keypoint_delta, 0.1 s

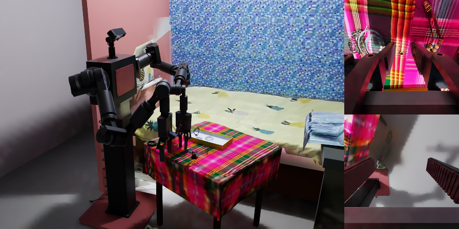R -29 710 1335, 2 100 0, -35 0 -94, 86. L 68 832 1711, 0 100 0, -78 0 62, 31. Camera 847, 0 34 94, 100 0 0

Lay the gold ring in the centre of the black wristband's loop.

R500500500500500500500500500 L500500500504500497496500503
